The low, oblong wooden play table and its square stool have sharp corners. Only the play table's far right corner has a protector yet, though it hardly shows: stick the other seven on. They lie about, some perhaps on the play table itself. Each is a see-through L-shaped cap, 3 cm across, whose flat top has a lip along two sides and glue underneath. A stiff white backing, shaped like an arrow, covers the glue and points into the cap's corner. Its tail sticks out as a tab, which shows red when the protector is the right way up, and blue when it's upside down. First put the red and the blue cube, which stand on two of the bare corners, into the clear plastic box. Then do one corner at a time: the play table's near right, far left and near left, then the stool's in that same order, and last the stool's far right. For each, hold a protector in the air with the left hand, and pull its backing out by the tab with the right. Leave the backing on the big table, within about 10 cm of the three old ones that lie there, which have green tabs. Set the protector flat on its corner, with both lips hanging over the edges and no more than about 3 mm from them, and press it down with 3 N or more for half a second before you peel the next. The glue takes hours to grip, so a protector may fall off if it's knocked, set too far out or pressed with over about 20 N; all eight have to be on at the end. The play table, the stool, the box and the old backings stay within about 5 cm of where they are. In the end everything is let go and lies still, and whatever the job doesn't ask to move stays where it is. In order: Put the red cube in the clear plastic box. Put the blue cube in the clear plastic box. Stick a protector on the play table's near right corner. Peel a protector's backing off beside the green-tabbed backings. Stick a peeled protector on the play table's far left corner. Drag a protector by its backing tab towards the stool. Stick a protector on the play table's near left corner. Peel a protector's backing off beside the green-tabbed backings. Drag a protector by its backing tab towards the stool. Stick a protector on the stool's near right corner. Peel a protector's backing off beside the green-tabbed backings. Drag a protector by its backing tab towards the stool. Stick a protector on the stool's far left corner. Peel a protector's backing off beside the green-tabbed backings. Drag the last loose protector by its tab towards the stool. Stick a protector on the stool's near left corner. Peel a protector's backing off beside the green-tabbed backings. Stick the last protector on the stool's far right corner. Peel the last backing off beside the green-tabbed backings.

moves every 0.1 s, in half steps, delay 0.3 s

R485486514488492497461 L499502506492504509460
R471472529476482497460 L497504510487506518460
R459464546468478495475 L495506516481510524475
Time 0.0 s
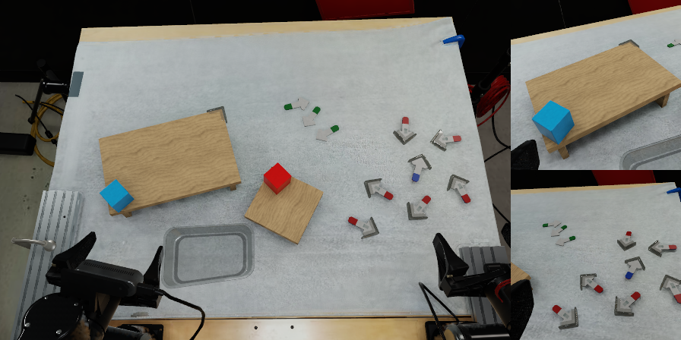C569 R575653284483543588598509515100 L450658282518546587598501479100

R453464556467478492494 L494508518480512526494
R441476560468474491500 L496508519478516522500
R436484562469476489500 L498508520479516520500
R453492549478484490500 L500506516483514513500
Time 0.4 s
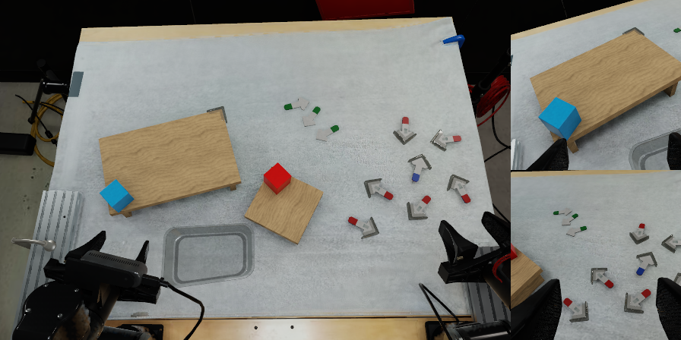C569 R570649289476555580597510523061 L448659284514554583597509478061

R451498548481486489500 L500508516484514511500
R445504549479486488500 L499508518482514510500
R443506550479484488500 L499508518482516510500
R438514549482486487500 L496508519483516509500
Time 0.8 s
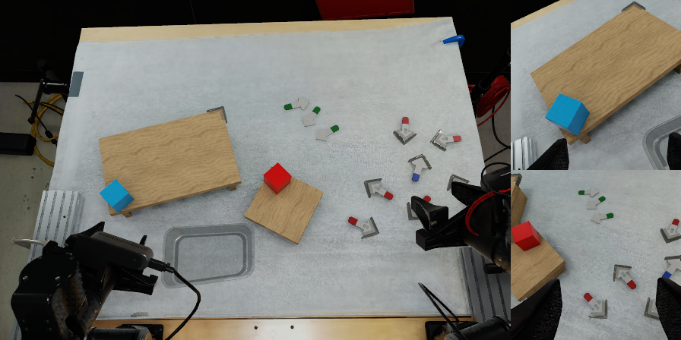C569 R560647297468568566593510535061 L447660286512564576594517470061

R435520547483486485500 L495510520483516506500
R432524544483486485500 L495510520483516506500
R431526543485486486500 L492512521482518503500
R430532540485486486500 L490512522482520503500
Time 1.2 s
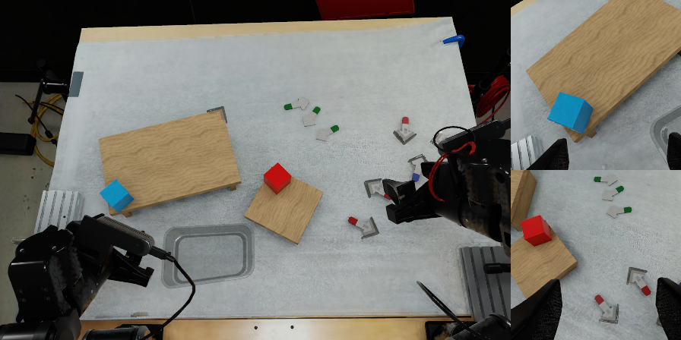C569 R551649305467577554590509543061 L445662289512572569590521463061

R433532535486486485500 L488514523483520501500
R432538529488488486500 L487516525484520500500
R431542527489488484500 L486516527483520497500
R433544523489488484500 L484516528483520497500
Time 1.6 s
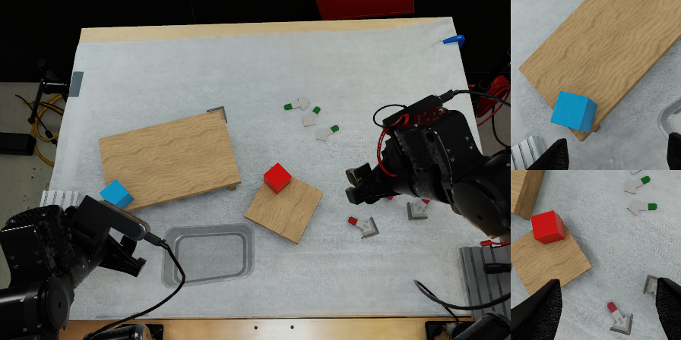C569 R539654311468585542586507550061 L443664293514579560586520454061

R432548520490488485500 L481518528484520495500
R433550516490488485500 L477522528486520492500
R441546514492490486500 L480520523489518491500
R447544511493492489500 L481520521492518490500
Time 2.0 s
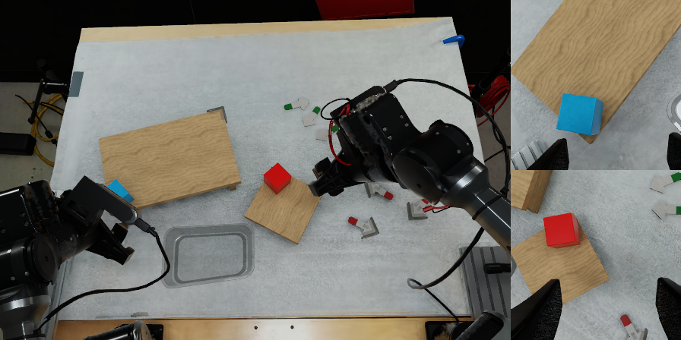C569 R527661315472590532582505557061 L439666297518584550581516444061

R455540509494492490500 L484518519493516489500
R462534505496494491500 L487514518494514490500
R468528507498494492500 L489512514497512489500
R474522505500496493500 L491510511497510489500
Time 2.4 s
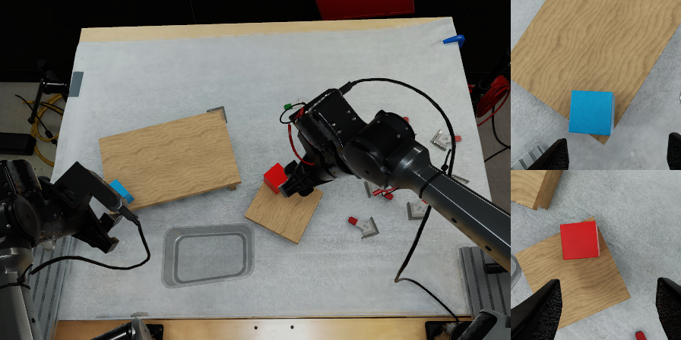C569 R518669316476594525578504562061 L434671301524588542577509436061

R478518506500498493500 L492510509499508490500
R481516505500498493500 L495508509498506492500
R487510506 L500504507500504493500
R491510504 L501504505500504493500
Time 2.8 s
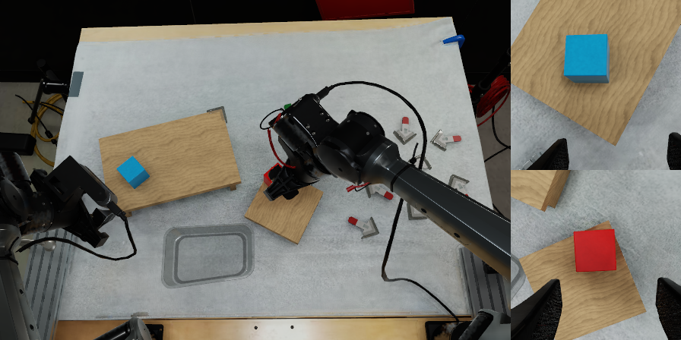C569 R513674316479595521576503565061 L432673303529588538573505432061

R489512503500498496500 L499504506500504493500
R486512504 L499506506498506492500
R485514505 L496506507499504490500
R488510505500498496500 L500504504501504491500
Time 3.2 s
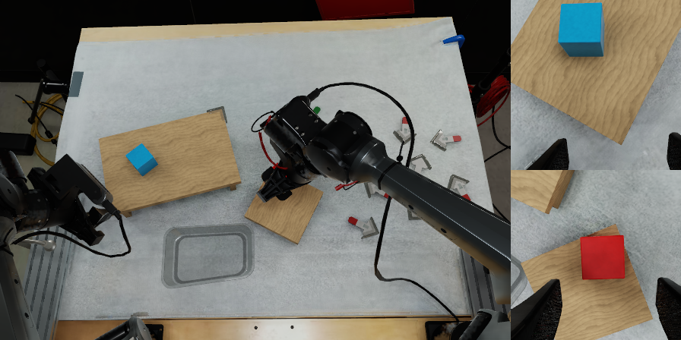C569 R510676316480596520575502566061 L430674304531588537572504431061

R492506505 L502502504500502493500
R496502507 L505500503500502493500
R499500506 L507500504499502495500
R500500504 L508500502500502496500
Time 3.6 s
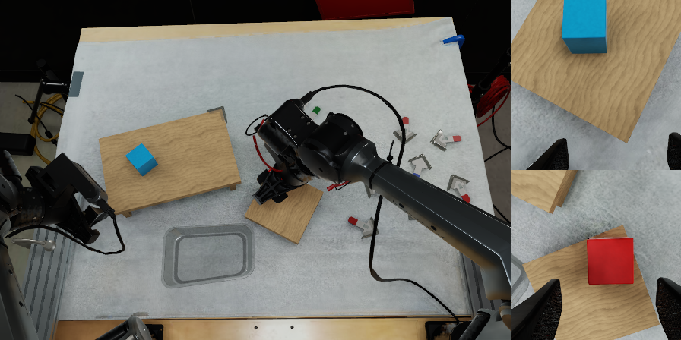C569 R509678315481596519575502567061 L429675304533587536571502430061

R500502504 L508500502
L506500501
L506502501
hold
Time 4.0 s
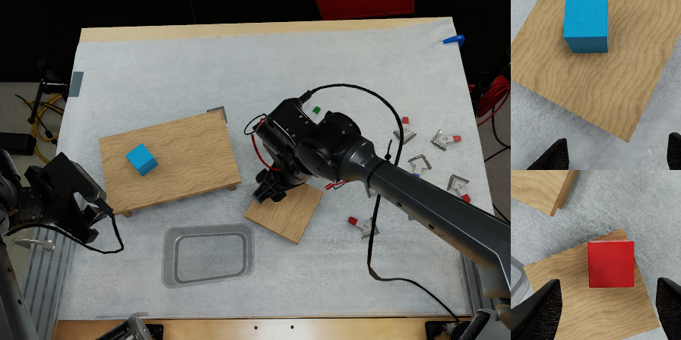C569 R508678316481596519575501567061 L429675304533587536571502430061

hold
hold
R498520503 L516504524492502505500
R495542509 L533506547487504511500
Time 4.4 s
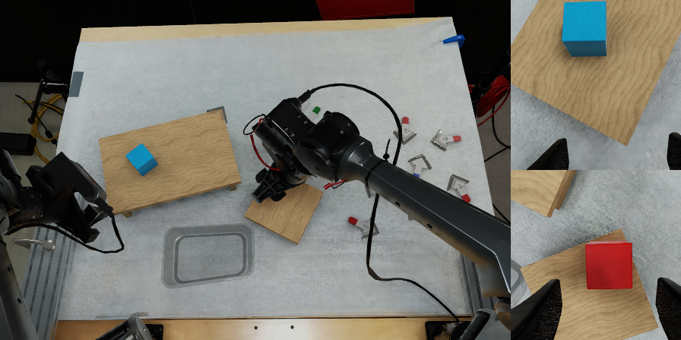C569 R509678316482596520575500567061 L429675305535587536571501429061

R496556511502498501500 L537506564484502516500
R496558511 L533508570484500523500
R494550510 L532512575485500526500
R494536510 L525512564487498522500
R495528509 L520516556491498520500
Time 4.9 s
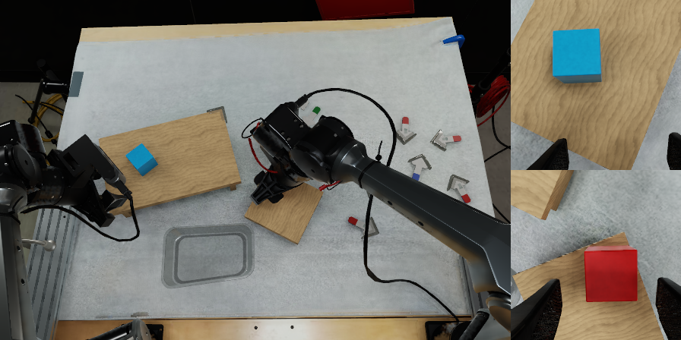C569 R508684317482597519574500567061 L436676311534590528567498426061

R498522508 L514520548493496517500
R499518506 L511518541496496514500
R500514504 L507520532498496511500
R502510504 L502520524502496508500
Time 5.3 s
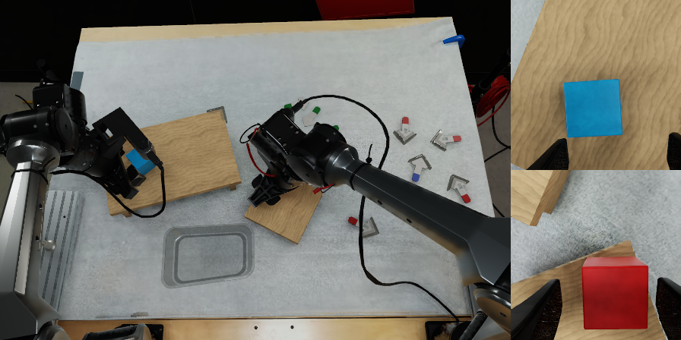C569 R507690318482596520574500567061 L442679321525595519565497424061

R503506502 L499520521503496506500
R503506502 L499518518504496505500
R503506502 L497518512502496504500
R503504502 L496520507
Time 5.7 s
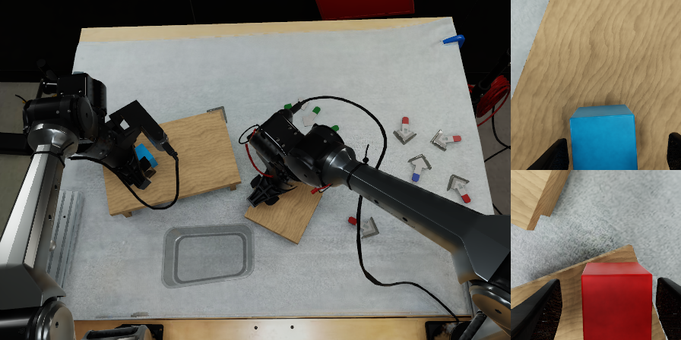C569 R506691318482596520574500567061 L444682325522596516565498424061

R503504502 L496520507
L497520505
L497514505
L495508504
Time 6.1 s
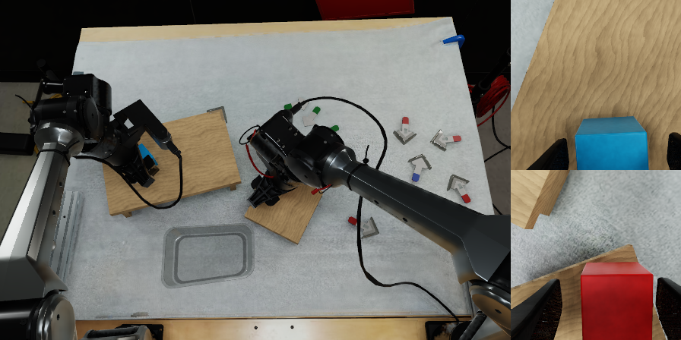C569 R506692318482596520574500567061 L445685326522596517566498425061

L494504503
L494504503
L494504503
L494502503
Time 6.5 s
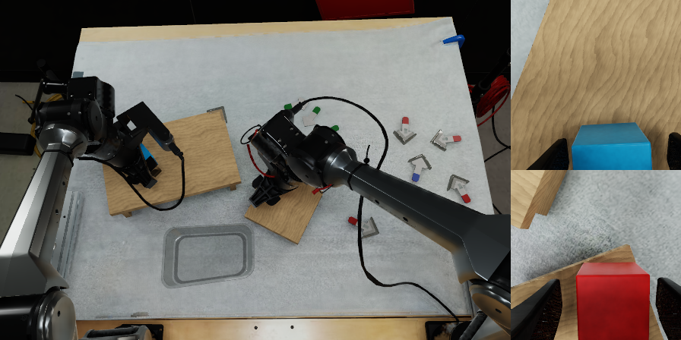C569 R507692318482596520574500567061 L445687327522596517566498425061

L495502501
hold
hold
hold
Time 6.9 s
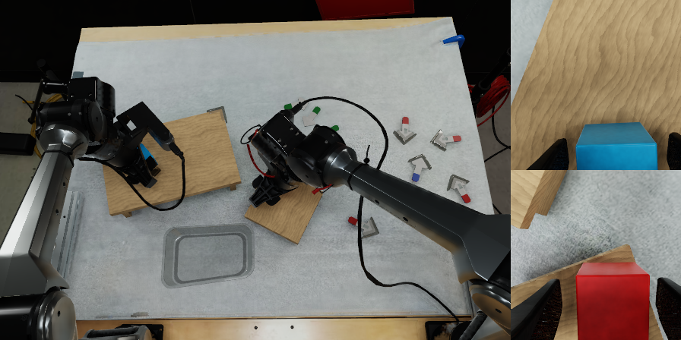C569 R507692319482596520574500567061 L445687327521596518567499425061

hold
R498498499500500500460 L500498500500500500460
R499500497499500502460 L499498502501500503460
R498500499499500502460 L499498502501500503460
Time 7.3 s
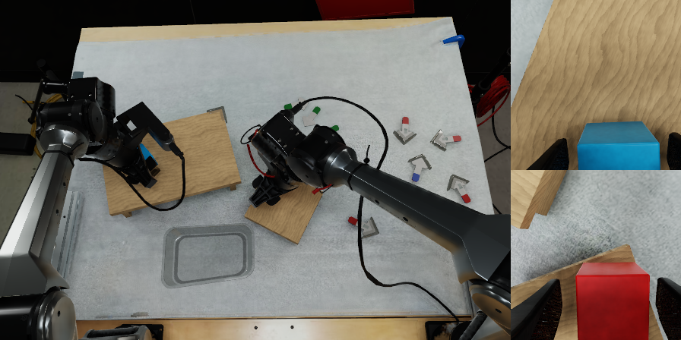C569 R507692319482596520574500567061 L445687327520596518567500426061

R498498499500500500465 L500498500500500500464
R500498500500500500465 L500496500500500500464
R500498500500500500465 L500496500500500500464
R494452490499506502490 L500470500
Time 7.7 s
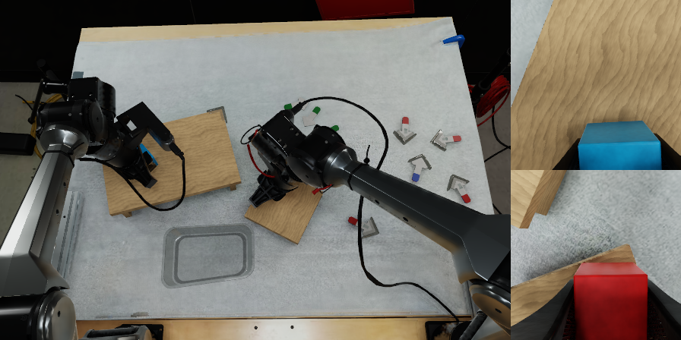C569 R507692318482596520574500567037 L444687327520596518567500426037

R490410482499512502490 L500444500
R475402464499522502490 L500430500
R459416448501528503490 L500428496
R455440439500530500490 L501434494
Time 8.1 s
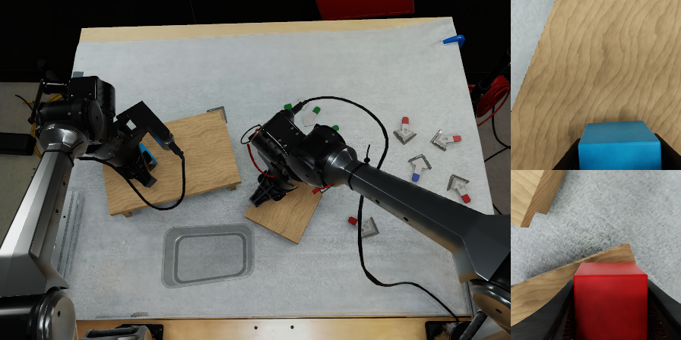C569 R507690318482597519575500567037 L444686327520597517567500426037

R455464434499532497490 L501456494
R454476433501532498490 L500474496
R450488431501532498490 L500486496
R466496455501524498490 L502488497
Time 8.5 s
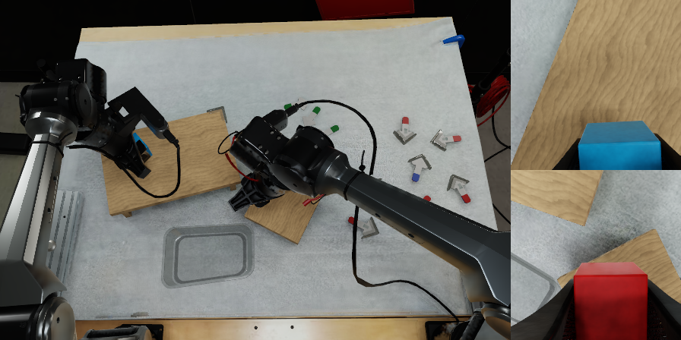C569 R500678310483596521583502556037 L444676328519597517567500426037

R465508456500524496490 L501488498
R461516452500526496490 L501488498
R454522440502532497490 L501490498
R468516456502522497490 L501494498
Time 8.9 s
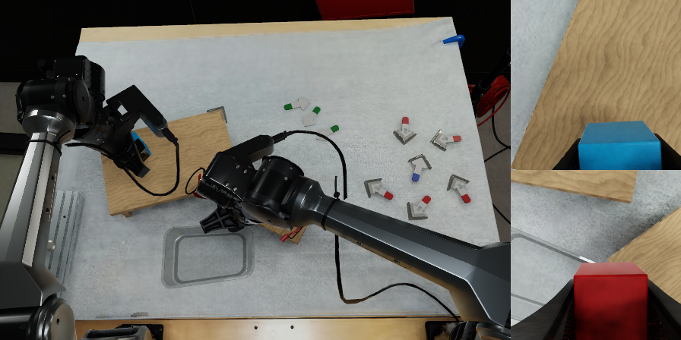C569 R492676300486596522590503544037 L444675327519597517567500426037

R475534467502524497490
R479552473501526498490
R476564474503530499490
R478572478503526499490
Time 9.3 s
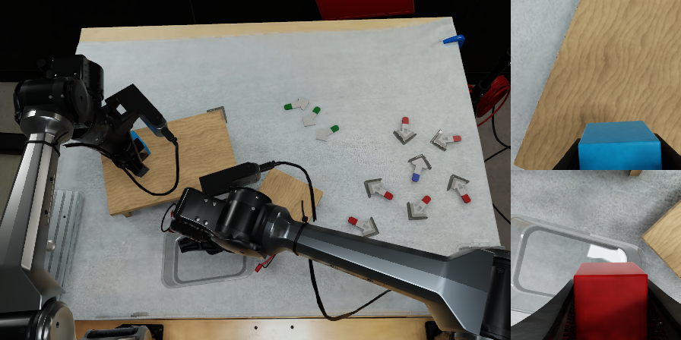C569 R486679291490597523595502532037 L444674327519596518567500426037

R487570487504520498490
R492560493504516498490
R497550498505510499490
R497540501504506500490
